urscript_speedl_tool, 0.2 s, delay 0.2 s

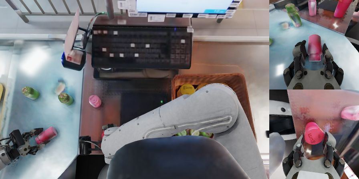R -107 882 43, -22 96 16, -9 -18 98, 65. L -406 933 43, 78 34 52, 55 0 -83, 51. Camera 964, 0 96 27, 100 0 0

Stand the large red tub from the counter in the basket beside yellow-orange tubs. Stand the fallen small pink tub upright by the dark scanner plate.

speedl(in_tool([-0.021, 0.035, -0.151, -0.04, -0.06, 0.22]), a=5) # right
rq_move(159) # right
speedl(in_tool([0.036, 0.003, -0.006, 0.00, 0.00, 0.00]), a=5) # left
rq_move(193) # left
